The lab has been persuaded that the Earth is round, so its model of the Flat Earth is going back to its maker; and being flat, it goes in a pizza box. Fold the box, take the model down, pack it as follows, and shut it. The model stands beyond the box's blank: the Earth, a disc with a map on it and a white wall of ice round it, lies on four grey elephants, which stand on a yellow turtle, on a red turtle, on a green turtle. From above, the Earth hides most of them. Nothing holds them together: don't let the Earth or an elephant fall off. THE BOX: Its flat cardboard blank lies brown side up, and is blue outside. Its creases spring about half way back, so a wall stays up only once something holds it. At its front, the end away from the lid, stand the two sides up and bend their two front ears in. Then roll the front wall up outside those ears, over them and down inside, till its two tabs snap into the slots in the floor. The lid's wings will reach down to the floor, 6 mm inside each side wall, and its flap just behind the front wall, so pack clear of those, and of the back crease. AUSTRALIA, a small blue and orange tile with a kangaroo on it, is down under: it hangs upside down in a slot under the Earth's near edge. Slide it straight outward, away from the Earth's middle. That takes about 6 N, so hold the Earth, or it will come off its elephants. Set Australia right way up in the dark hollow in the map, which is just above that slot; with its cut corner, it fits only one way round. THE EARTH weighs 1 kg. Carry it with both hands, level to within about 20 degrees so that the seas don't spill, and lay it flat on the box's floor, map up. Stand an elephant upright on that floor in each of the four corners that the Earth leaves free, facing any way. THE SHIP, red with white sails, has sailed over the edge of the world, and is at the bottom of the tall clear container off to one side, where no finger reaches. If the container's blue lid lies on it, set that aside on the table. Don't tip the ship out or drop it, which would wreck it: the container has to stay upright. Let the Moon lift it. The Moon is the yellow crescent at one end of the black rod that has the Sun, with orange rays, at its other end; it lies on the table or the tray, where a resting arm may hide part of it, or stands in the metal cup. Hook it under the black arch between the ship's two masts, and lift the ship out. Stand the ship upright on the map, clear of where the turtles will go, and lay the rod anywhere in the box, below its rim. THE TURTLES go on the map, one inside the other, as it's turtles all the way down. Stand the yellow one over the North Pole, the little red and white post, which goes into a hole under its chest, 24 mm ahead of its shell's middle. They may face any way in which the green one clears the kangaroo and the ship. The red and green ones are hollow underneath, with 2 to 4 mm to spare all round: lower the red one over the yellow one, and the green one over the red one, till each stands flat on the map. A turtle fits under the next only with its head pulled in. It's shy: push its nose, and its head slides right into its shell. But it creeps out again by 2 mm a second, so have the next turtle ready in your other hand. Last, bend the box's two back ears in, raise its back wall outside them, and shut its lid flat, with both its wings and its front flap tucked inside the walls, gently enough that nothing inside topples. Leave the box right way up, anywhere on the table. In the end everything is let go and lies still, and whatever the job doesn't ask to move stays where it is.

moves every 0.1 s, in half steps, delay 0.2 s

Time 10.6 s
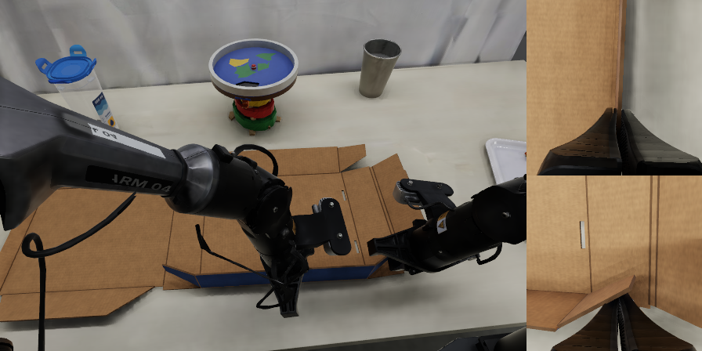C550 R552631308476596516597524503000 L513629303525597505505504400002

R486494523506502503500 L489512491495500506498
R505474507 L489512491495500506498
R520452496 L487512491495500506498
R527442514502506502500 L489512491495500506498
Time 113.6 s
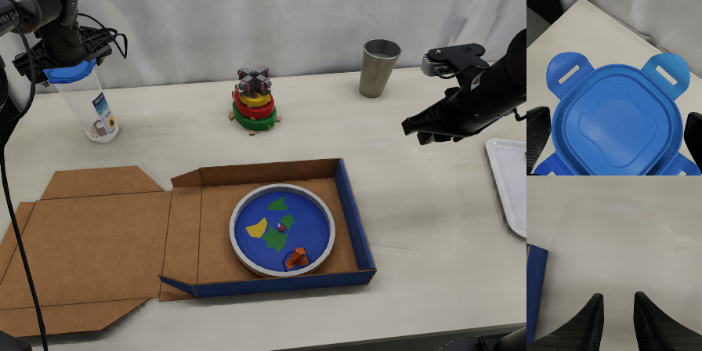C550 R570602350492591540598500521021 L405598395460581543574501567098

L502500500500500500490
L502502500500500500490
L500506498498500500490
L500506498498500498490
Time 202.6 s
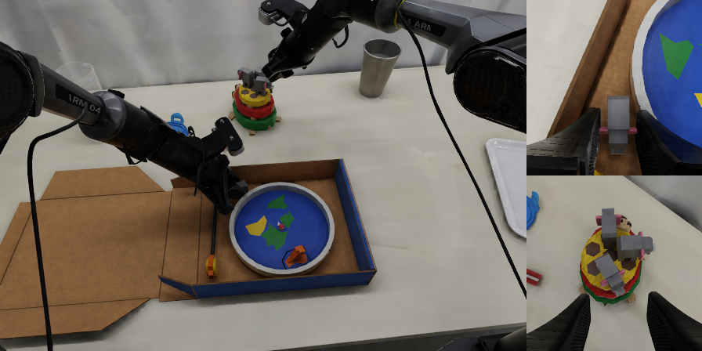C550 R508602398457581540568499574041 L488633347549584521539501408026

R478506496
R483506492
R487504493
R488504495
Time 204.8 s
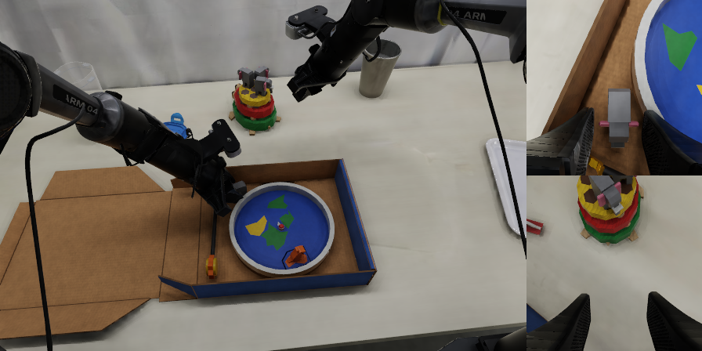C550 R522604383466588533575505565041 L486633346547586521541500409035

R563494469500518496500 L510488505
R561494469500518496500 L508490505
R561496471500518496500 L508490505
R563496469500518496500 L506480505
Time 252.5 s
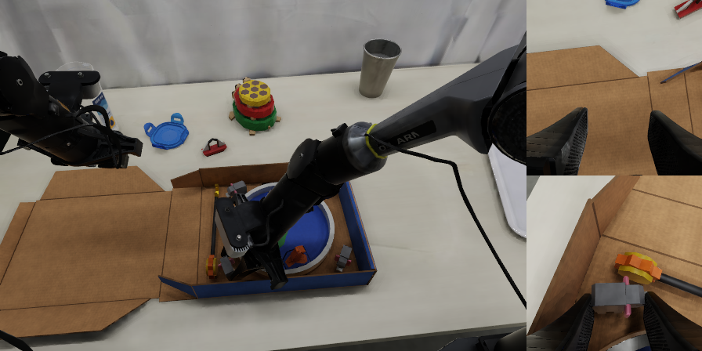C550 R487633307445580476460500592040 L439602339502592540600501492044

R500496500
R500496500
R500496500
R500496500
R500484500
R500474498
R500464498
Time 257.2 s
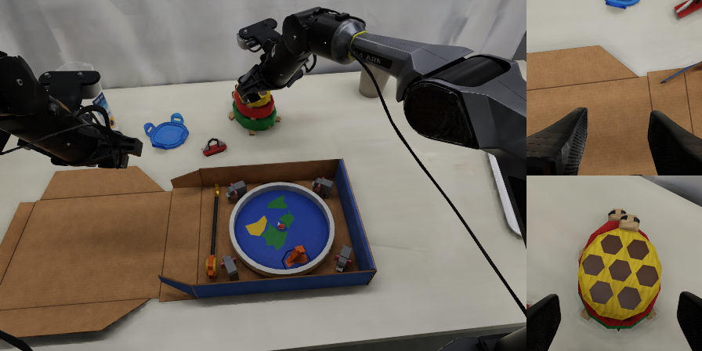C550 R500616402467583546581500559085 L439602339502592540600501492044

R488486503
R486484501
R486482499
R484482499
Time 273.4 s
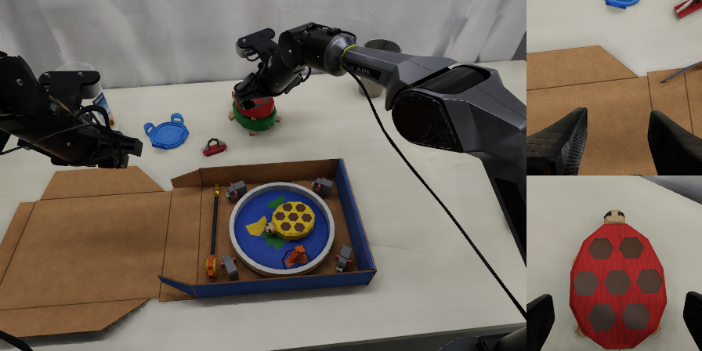C550 R498622404466581548582500558094 L439602339502592540600501492044

R497524510
R499528508
R501532506
R501534506
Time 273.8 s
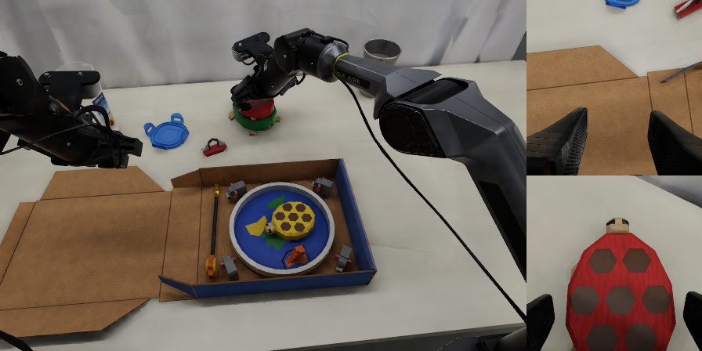C550 R495625407465580548580499560094 L439602339502592540600501492044

R503522506
R503508506
R503496506
R503492506
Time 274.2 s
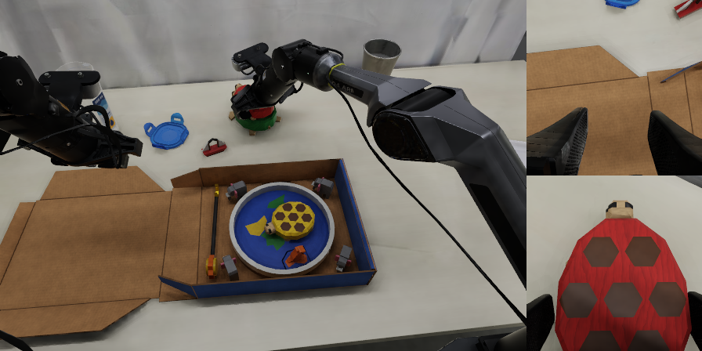C550 R495631407466582547580499560094 L439602339502592540600501492044

R504492504
R504494504
R502494504500500502494
R502496502500500502494
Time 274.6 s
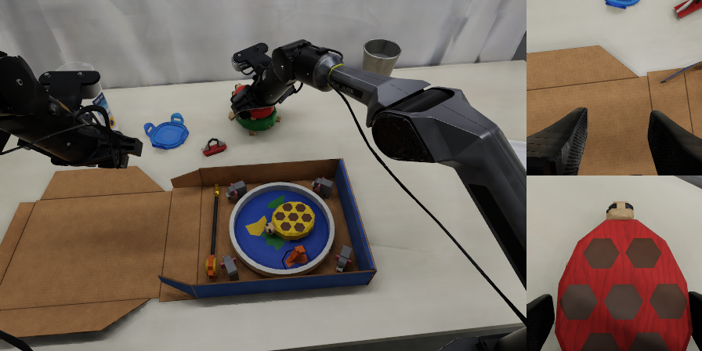C550 R495631407466581547580500560094 L439602339502592540600501492044

R504498502500500500488
R504502500498500500488
R502502498498500500488
R500500498500500500488
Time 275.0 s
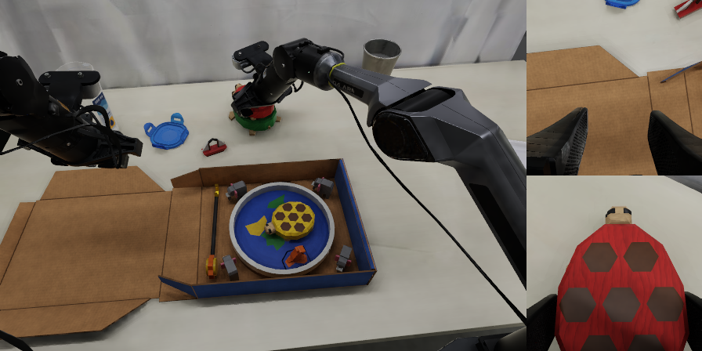C550 R495630407465581547580500560083 L439602339502592540600501492044

R500502498500500498494
R500502498500500498494
R505480492498500500494
R509458489498500500504
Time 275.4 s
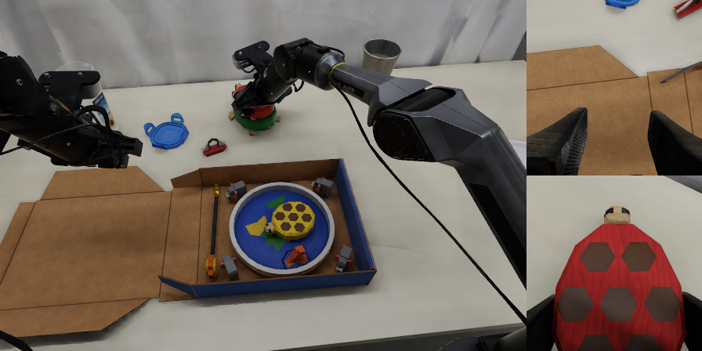C550 R495630407465581547580500560081 L439602339502592540600501492044

R510438477498498498500
R507424470500494496500
R506440458499486492500
R505460446497478488500
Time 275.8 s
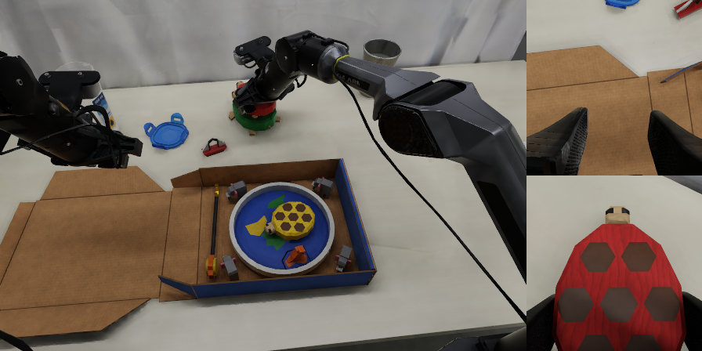C550 R497623405466582545580500560081 L439602339502592540600501492044

R504478430495468484500
R503486416493462483500
R502484412495460484500
R502482410495458484500
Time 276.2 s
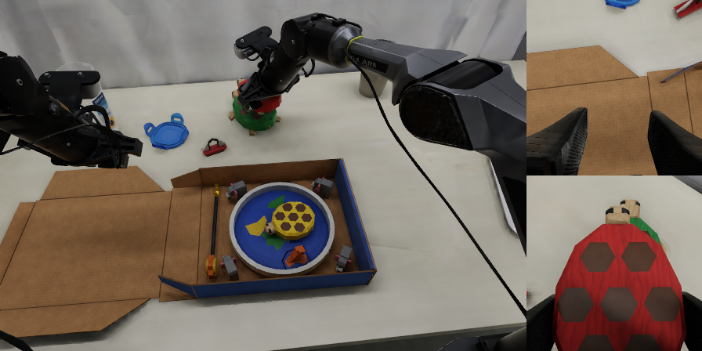C550 R499619397466585540573496569081 L439602339502592540600501492044

R502480410497458486500
R502482410497458486500
R504482410497458488500
R504482410497458490500
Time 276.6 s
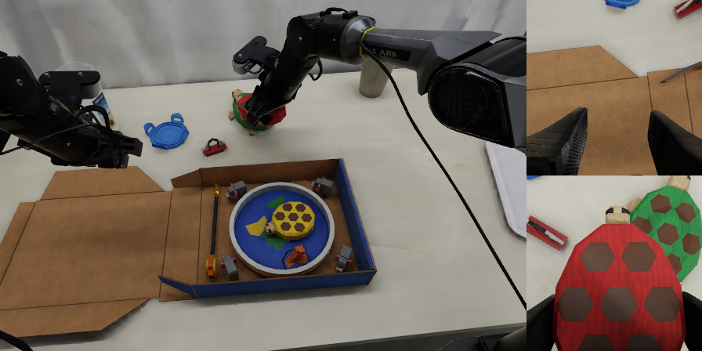C550 R501617384466589530555493583081 L439602339502592540600501492044

R504482410497456490500
R504484410497456492500
R506484408499456492500
R506484408499456494500
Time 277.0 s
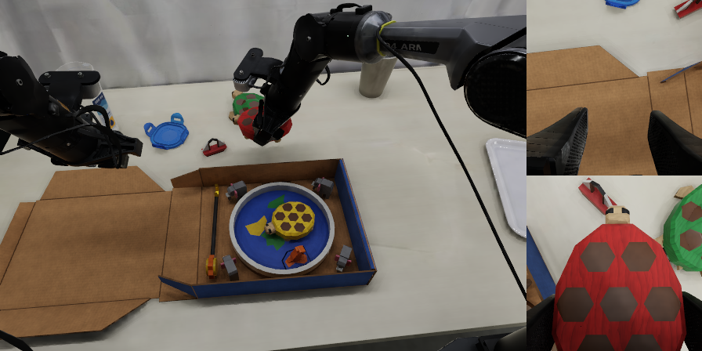C550 R502614368466592519531492595081 L439602339502592540600501492044

R506492408497454494500
R506498408497454494500
R506506406495454493500
R507510404493454493500
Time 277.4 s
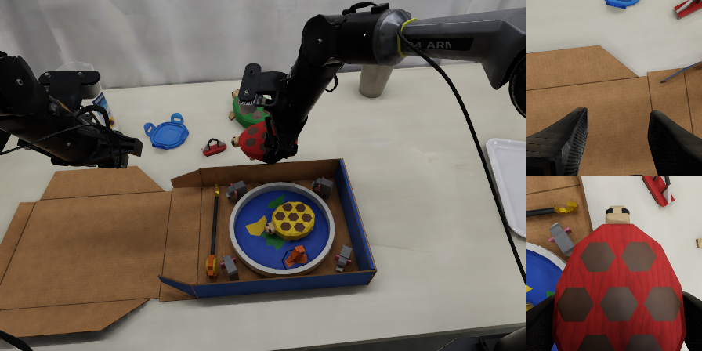C550 R504612357466593511510492599081 L439602339502592540600501492044

R508512410492456495500
R508512414492458497500
R507510416494458497500
R507510420494460497500
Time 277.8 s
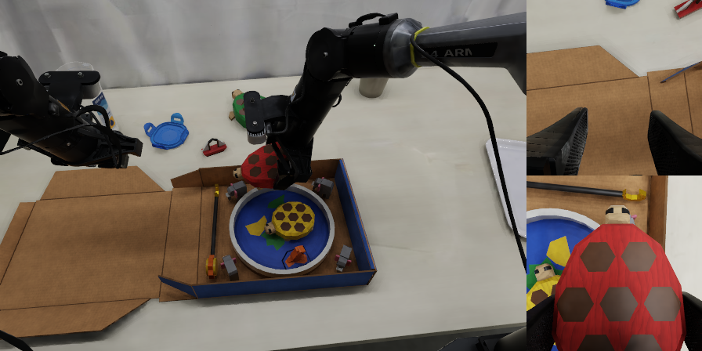C550 R506614343468595500486495599081 L439602339502592540600501492044

R503506440494470499500
R504510450494476499500
R504514458496480500500
R504518460496482500500
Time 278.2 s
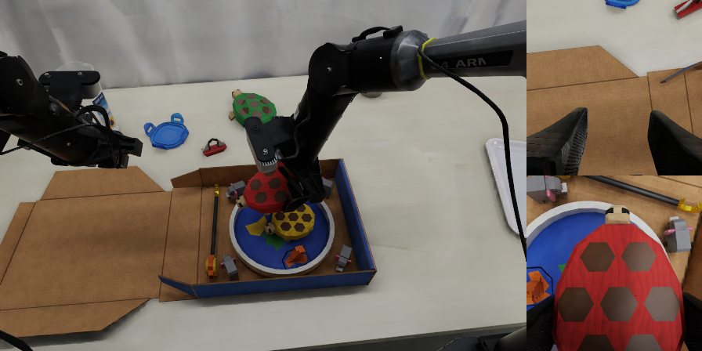C550 R507616333469595492467497595081 L439602339502592540600501492044

R501514468496486500500
R498512478498492500500
R497514488
R497518492
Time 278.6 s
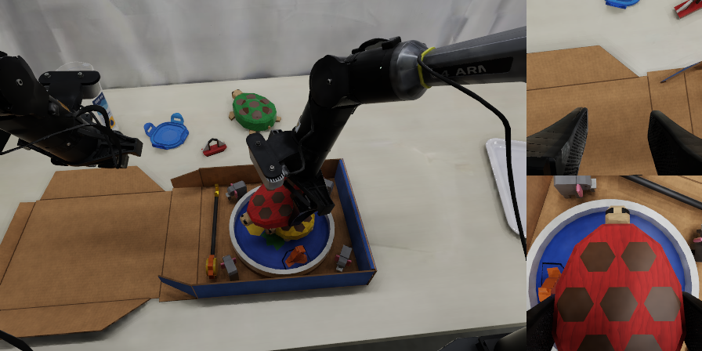C550 R508619328471595487459500591081 L439602339502592540600501492044

R497520494
R497524492
R499524492
R499518492
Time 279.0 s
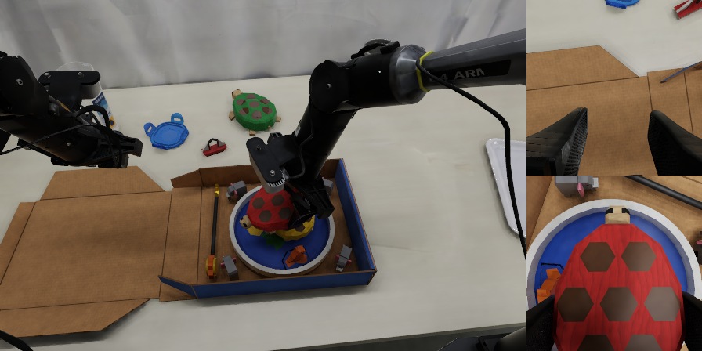C550 R508620328470595488459499591081 L439602339502592540600501492044

R499512492
R497508492
R499508492
R499508492
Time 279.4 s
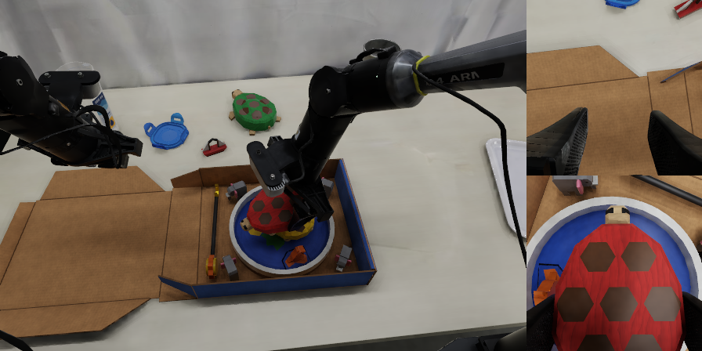C550 R508621328470595488459499591081 L439602339502592540600501492044

R499508492
R499506494
hold
hold
hold
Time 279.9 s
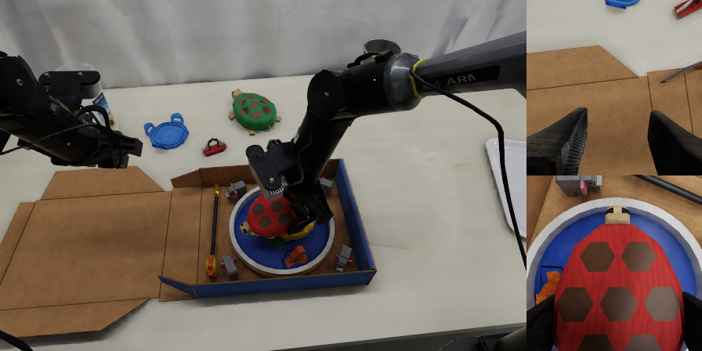C550 R508622327471595487458500591081 L439602339502592540600501492044

hold
R504504500498502502508
R506506501
R506520503
R504532504
R503540506
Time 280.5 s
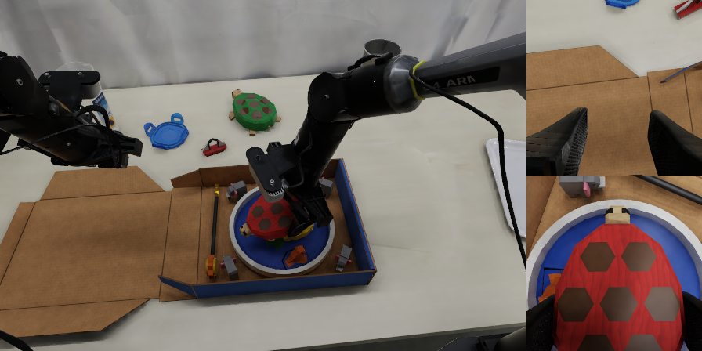C550 R508623326470594486458500591081 L439602339502592540600501492044

R503542506
R503526506
R503512506
R501502506
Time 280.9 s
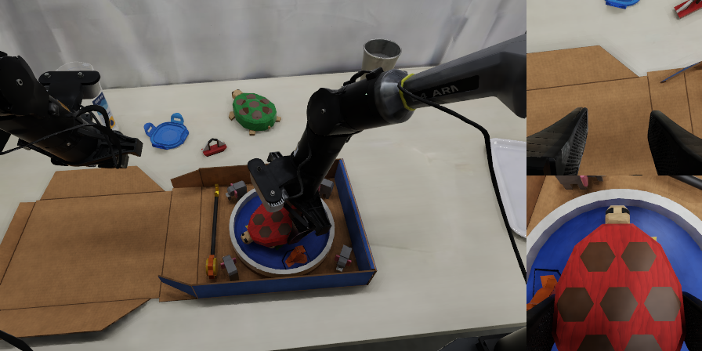C550 R508630326470594485458501591081 L439602339502592540600501492044

R503500506
R513500509
R523500514
R529500515
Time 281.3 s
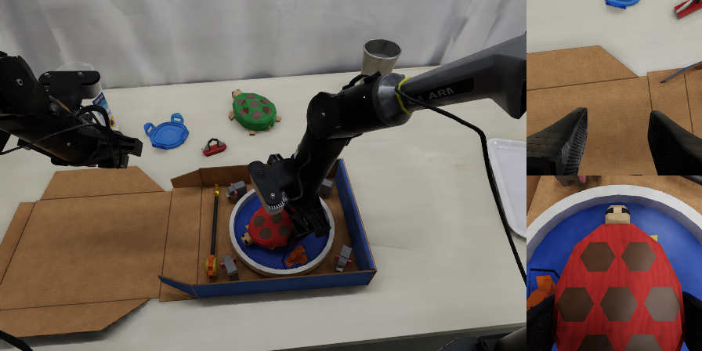C550 R508630326470594486458500591081 L439602339502592540600501492044

R531498515
R521496510
R514494505
R506492505
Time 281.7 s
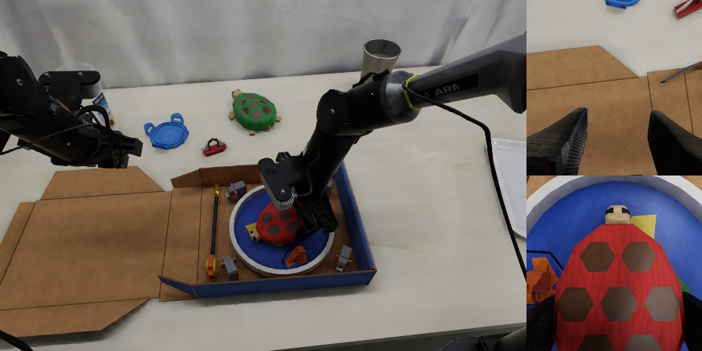C550 R512631328470594485459501591081 L439602339502592540600501492044

R504490502
R502490502
R504498504499500508500
R504506504497500514500
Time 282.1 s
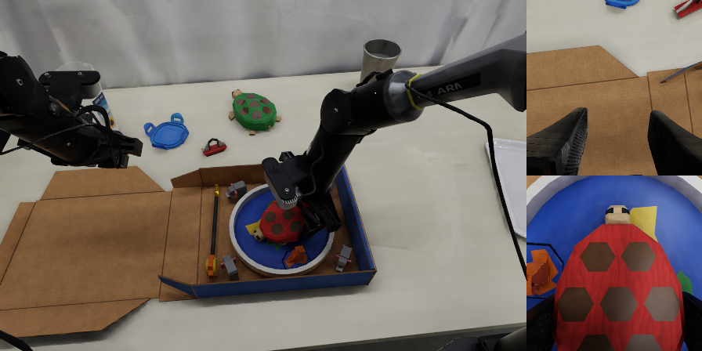C550 R513632329470594485459501591081 L439602339502592540600501492044

R504508504495500514500
R500512502495500512500
R500516500495500512500
R500518500495500510500
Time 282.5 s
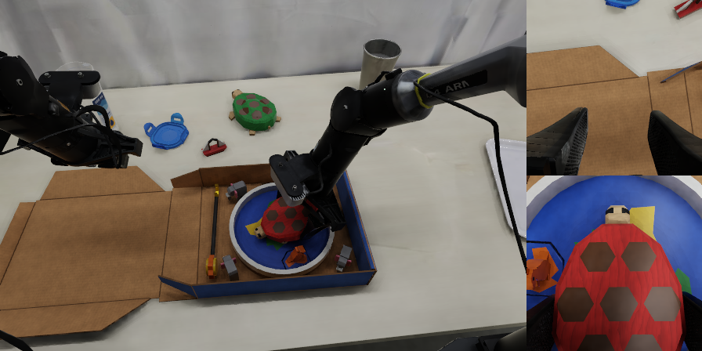C550 R513631329464592484459500591081 L439602339502592540600501492044

R500520498493500509500
R498522498493500509500
R498520498495500508500
R500518498
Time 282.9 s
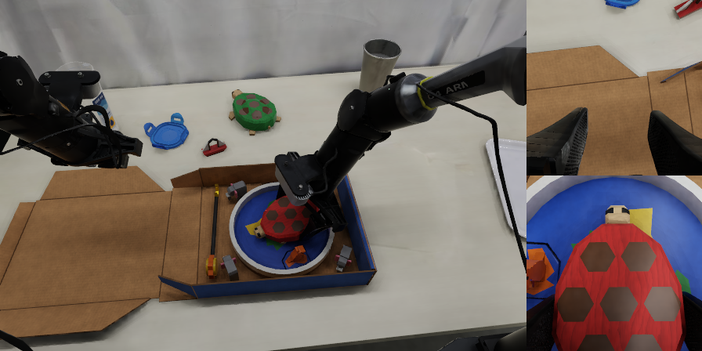C550 R513633329458589482459499591081 L439602339502592540600501492044

R502516496
R504516496
R504516496
R504516496496500498514
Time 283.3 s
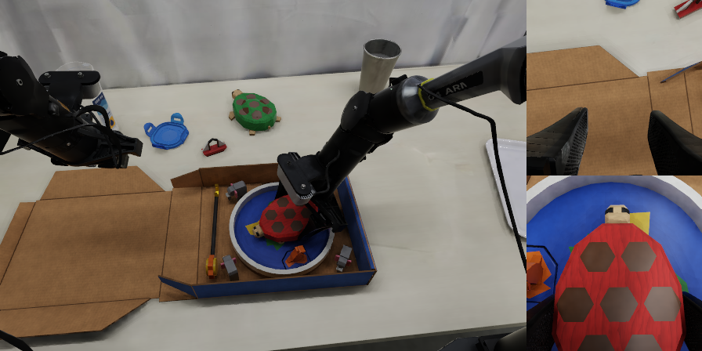C550 R513633330455587482459498591081 L439602339502592540600501492044

R504516496496500498511
R502508496498500498505
R500498496
R498496498
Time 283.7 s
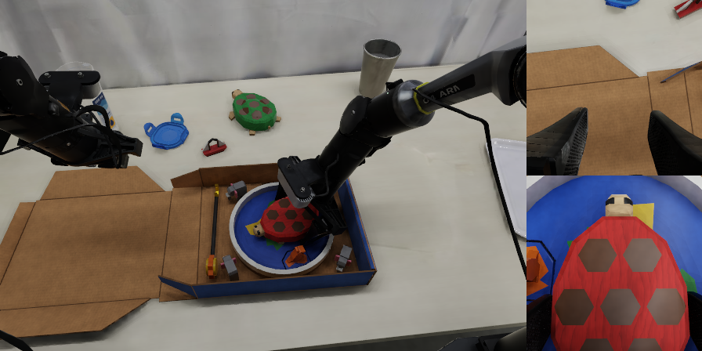C550 R513636330456588481459499591092 L439602339502592540600501492044

R500496498
R500496498
R500496498
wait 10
R498490500
R498478500
R500472502
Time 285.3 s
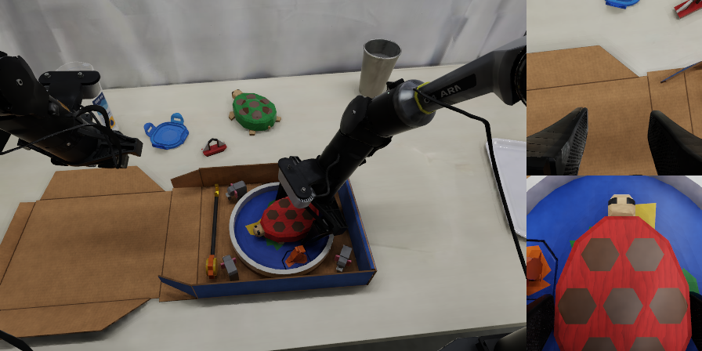C550 R513635329456588480459500591092 L439602339502592540600501492044

R498470502
R497454506
R495438510
R491438531504512498500
